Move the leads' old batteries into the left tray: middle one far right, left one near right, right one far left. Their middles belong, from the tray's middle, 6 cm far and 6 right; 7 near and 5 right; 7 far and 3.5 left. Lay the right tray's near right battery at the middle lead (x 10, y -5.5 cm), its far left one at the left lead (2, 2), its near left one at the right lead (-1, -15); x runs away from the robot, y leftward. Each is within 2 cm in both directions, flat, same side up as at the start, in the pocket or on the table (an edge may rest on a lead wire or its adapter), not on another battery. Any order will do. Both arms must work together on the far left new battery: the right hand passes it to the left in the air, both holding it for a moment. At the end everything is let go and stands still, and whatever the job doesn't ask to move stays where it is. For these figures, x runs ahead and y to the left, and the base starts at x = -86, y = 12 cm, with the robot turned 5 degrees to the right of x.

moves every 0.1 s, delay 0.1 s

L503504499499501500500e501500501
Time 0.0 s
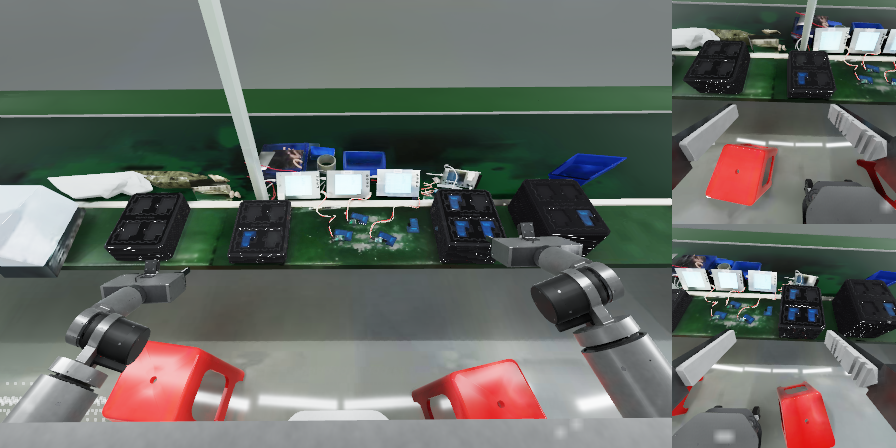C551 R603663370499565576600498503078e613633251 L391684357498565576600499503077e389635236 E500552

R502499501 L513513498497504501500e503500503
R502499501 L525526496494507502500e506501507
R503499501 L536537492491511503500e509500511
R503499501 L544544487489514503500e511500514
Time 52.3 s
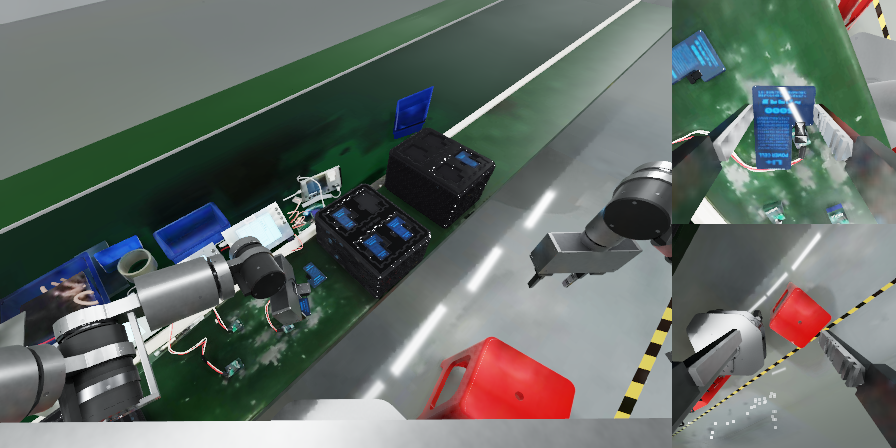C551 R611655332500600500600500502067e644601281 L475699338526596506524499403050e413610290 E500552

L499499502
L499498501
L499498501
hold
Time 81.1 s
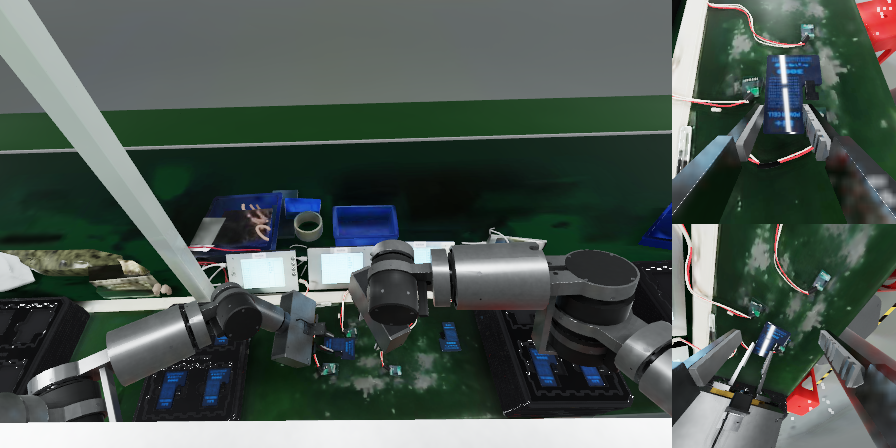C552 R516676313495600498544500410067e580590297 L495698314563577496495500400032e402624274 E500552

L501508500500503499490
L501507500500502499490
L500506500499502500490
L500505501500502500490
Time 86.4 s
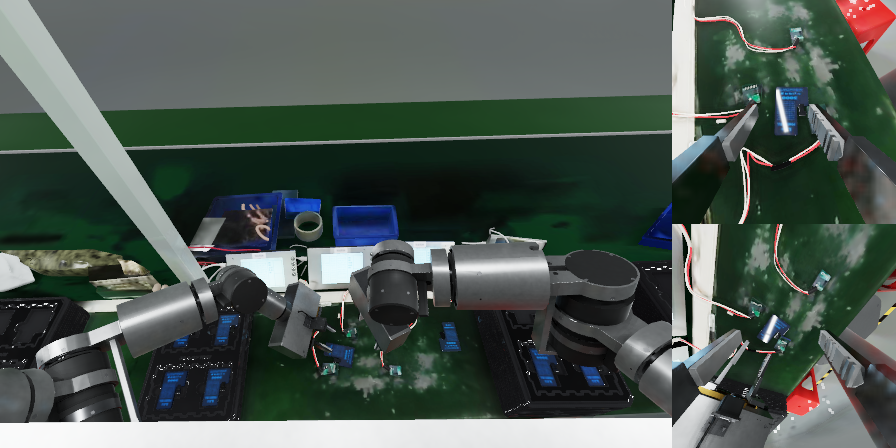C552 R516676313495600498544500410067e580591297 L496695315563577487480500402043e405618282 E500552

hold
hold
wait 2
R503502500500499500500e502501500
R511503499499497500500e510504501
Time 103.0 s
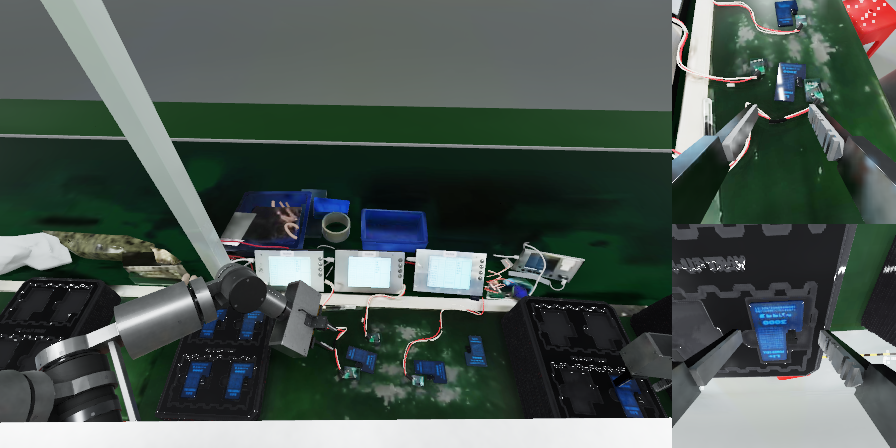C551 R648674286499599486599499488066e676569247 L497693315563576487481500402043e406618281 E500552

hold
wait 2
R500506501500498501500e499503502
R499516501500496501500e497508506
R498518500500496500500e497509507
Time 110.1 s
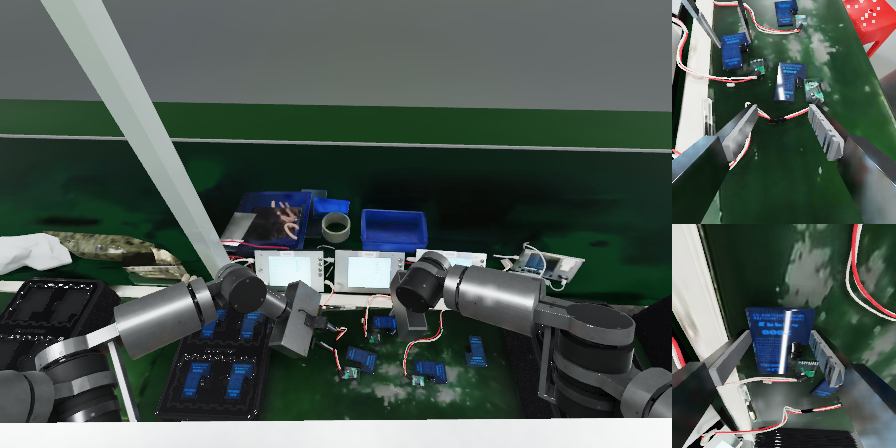C551 R537708331486599500505501400050e587606288 L497693315563576487481500402043e406618281 E500552

R499501499500500500517
R500500500500499500506
hold
hold
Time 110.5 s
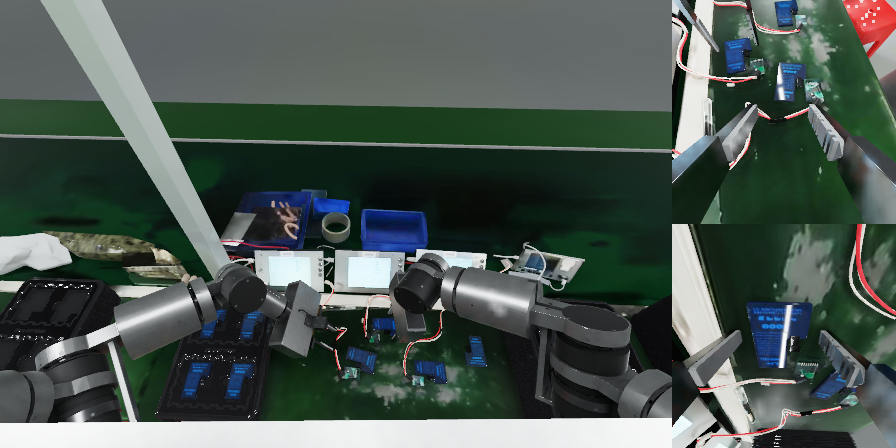C551 R536708331486599500505501400067e586606288 L497693315563576487481500402043e406618281 E500552

hold
R500495500
R500489500
R502487501
R501486501e514493510
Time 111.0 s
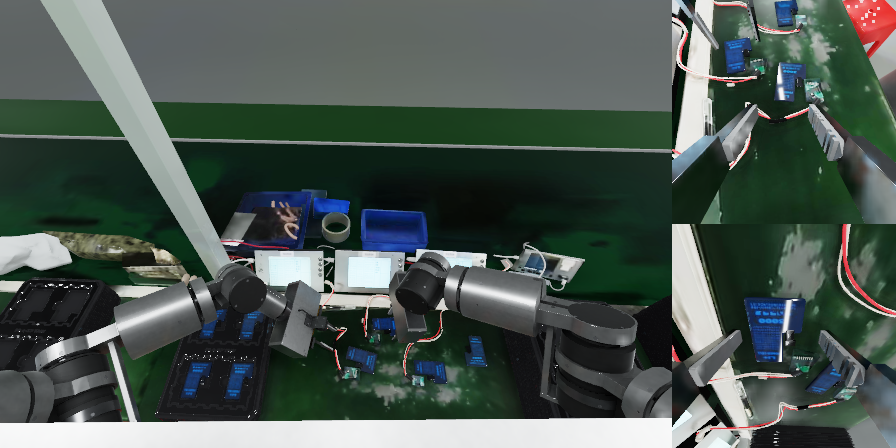C551 R536706329485599499506500400067e588606289 L497693315563576487481500402043e406618281 E500552

R501486501e513492510
R502492501
R501492501
R500489500
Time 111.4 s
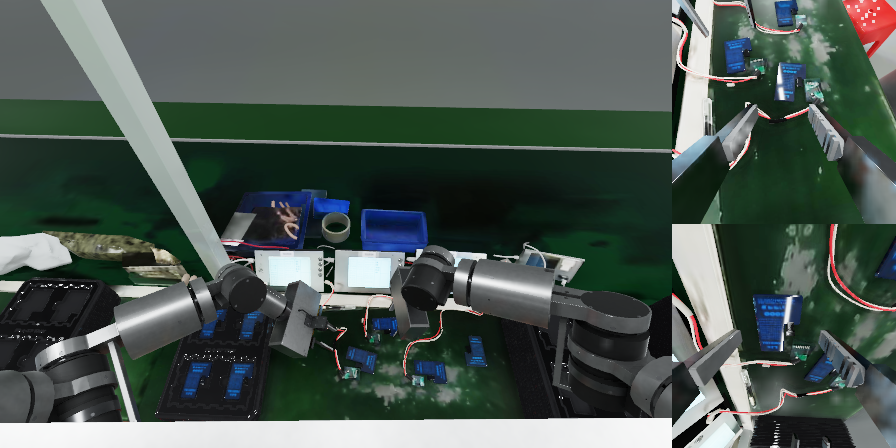C551 R536701330485599499506500400067e593604292 L497693315563576487481500402043e406618281 E500552

R500487500
R500486500
R501486501
R501492501
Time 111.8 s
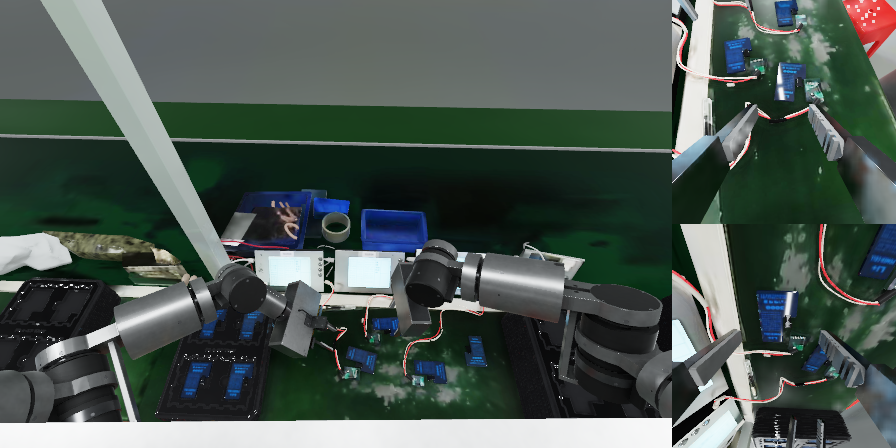C551 R536695329486599499506500400067e595602293 L497693315563576487481500402043e406618281 E500552

hold
hold
hold
hold
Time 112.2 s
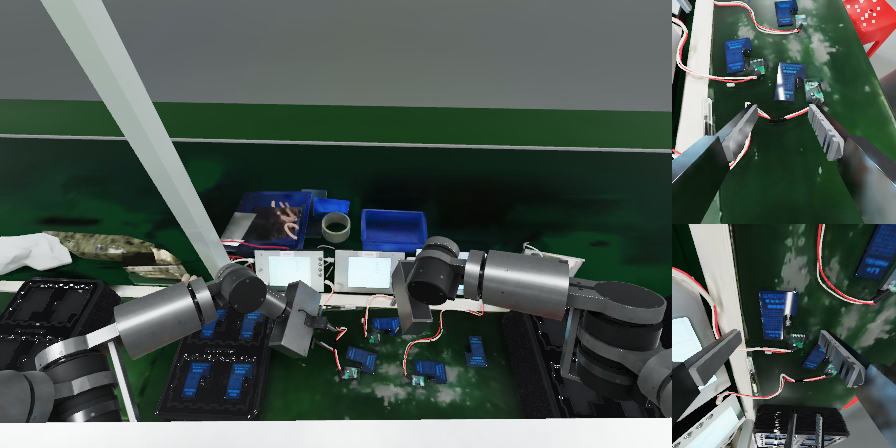C551 R536694330486599499506500400067e596602294 L497693315563576487481500402043e406618281 E500552

hold
hold
hold
hold
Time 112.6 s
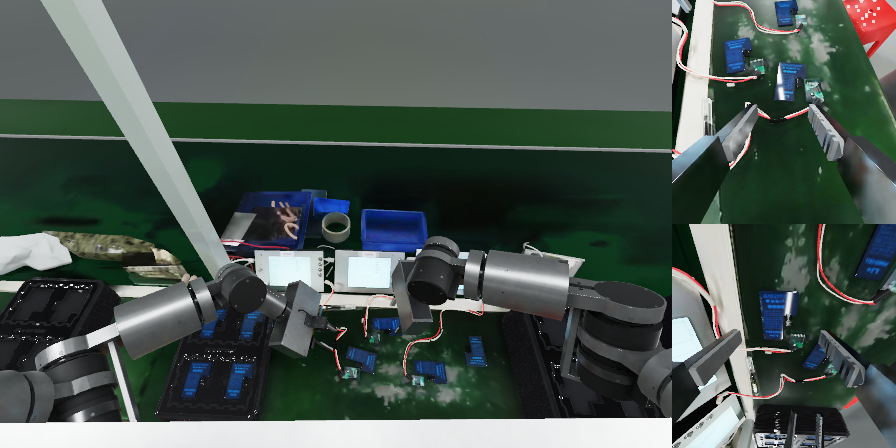C551 R536694330486599499506500400067e596602294 L497693315563576487481500402043e406618281 E500552

hold
hold
hold
hold
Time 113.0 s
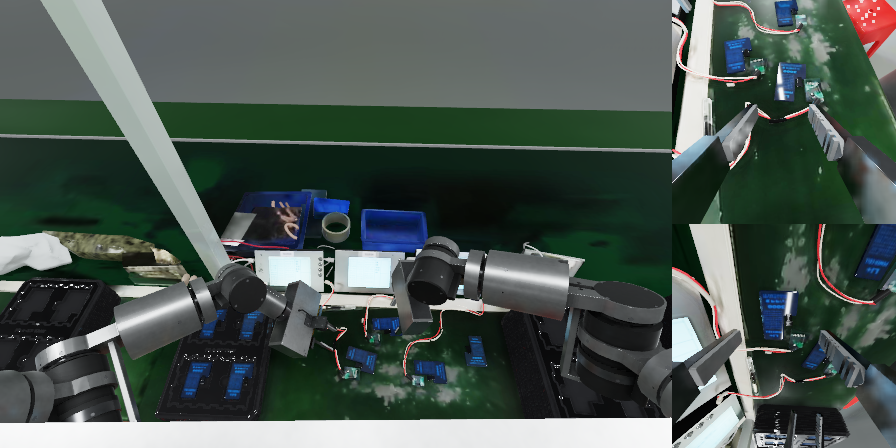C551 R536694330486599499506500400067e596602294 L497693315563576487481500402043e406618281 E500552

hold
hold
hold
hold
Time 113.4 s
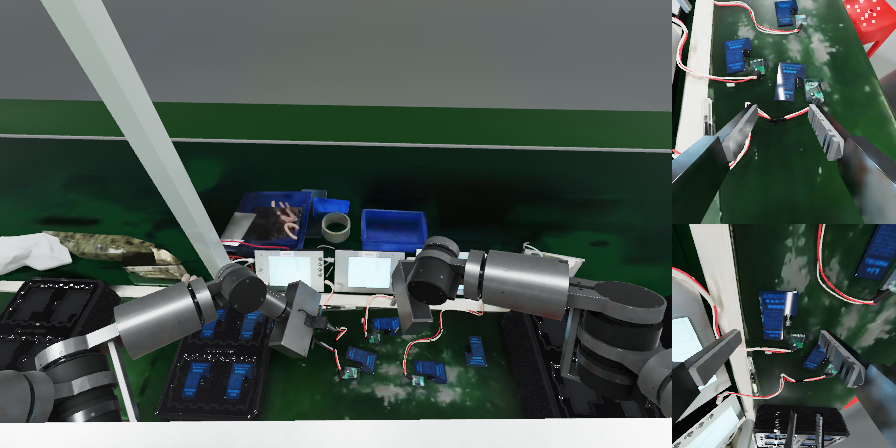C551 R536694330486599499506500400067e596602294 L497693315563576487481500402043e406618281 E500552

done
